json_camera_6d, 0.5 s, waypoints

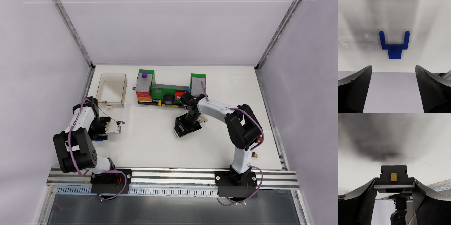R 59 101 992, -23 58 78, 49 76 -42, 55. L -393 109 976, -7 50 86, 3 87 -50, 72. Camera 956, -1 -50 -87
{"right": {"position": [0.059, 0.101, 0.992], "rotation": [0.839, -0.290, 0.461, 0.494, 0.762, -0.419], "gripper": 0.055}, "left": {"position": [-0.393, 0.109, 0.976], "rotation": [0.997, 0.014, 0.077, 0.026, 0.867, -0.497], "gripper": 0.072}}

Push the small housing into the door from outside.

{"right": {"position": [0.063, 0.113, 1.006], "rotation": [0.840, -0.288, 0.460, 0.494, 0.756, -0.430], "gripper": 0.014}, "left": {"position": [-0.392, 0.110, 0.976], "rotation": [0.996, 0.016, 0.085, 0.029, 0.867, -0.497], "gripper": 0.072}}
